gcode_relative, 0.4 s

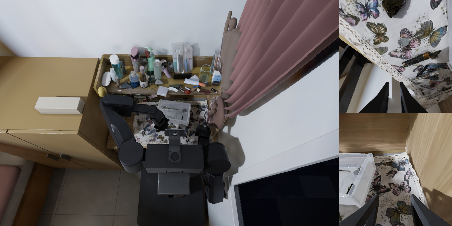R 318 -213 143, 93 -9 -36, -10 -100 0, 43. L 280 58 123, -17 -27 -95, 81 -58 2, 15. Camera -193 27 1303, 46 0 -89, 2 -100 1

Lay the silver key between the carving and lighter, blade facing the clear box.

T1 G91 G1 X0.0 Y0.0 Z0.0 A0.0 B0.0 C0.0 S44.2
T2 G91 G1 X0.5 Y-0.4 Z-0.1 A0.0 B0.0 C0.0 S16.0
